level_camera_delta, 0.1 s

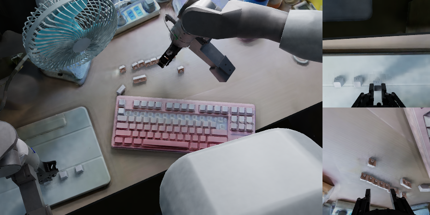R 15 920 519, -25 95 18, -60 -1 -80, 38. L -276 947 205, 1 100 1, -93 1 -37, 13. Camera 986, 0 93 38, 100 0 0

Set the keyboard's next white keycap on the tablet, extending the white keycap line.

R500500500500500500499 L500510499500500500512
